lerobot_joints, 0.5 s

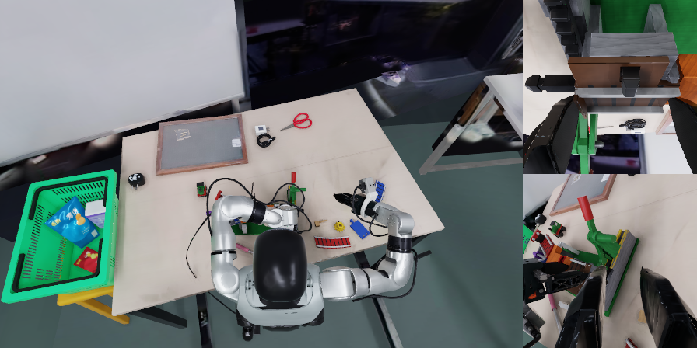R joints -17 -64 -19 2 84 73 26, 302 -208 176, 60 68 -43, 39 -71 -58, 27. L joints -105 24 -105 -14 18 19 -67, 292 -26 93, 50 2 -86, -2 100 1, 63. Camera -153 31 1095, 51 2 -86, -1 -100 -2
{"right_j1.pos": -16.5, "right_j2.pos": -64.3, "right_j3.pos": -19.4, "right_j4.pos": 1.7, "right_j5.pos": 84.0, "right_j6.pos": 72.6, "right_j7.pos": 26.5, "right_grip.pos": 32, "left_j1.pos": -105.3, "left_j2.pos": 24.4, "left_j3.pos": -104.9, "left_j4.pos": -13.8, "left_j5.pos": 18.1, "left_j6.pos": 19.0, "left_j7.pos": -67.3, "left_grip.pos": 77}

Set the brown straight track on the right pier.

{"right_j1.pos": -16.5, "right_j2.pos": -64.3, "right_j3.pos": -19.4, "right_j4.pos": 1.7, "right_j5.pos": 84.0, "right_j6.pos": 72.6, "right_j7.pos": 26.5, "right_grip.pos": 34, "left_j1.pos": -105.3, "left_j2.pos": 24.3, "left_j3.pos": -104.9, "left_j4.pos": -13.7, "left_j5.pos": 17.8, "left_j6.pos": 18.7, "left_j7.pos": -66.9, "left_grip.pos": 95}
